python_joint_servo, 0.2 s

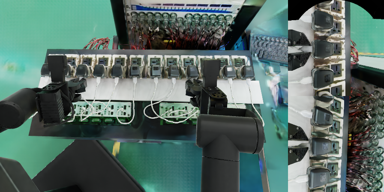R joints -41 -31 45 -93 -35 55 17, 570 -56 60, 43 51 -74, 77 -64 0, 15. L joints 34 12 -16 -141 50 25 83, 262 250 47, 44 47 -77, 73 -69 0, 15. Camera 229 -148 724, 24 26 -94, 73 -68 0
right.servo_j([-0.717, -0.546, 0.793, -1.621, -0.608, 0.966, 0.291])
right.gripper.move(0.015)
left.servo_j([0.601, 0.215, -0.281, -2.459, 0.875, 0.438, 1.442])
left.gripper.move(0.015)

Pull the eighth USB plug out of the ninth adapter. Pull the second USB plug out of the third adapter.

right.servo_j([-0.695, -0.580, 0.782, -1.657, -0.619, 0.965, 0.289])
right.gripper.move(0.000)
left.servo_j([0.623, 0.211, -0.318, -2.463, 0.836, 0.415, 1.442])
left.gripper.move(0.000)
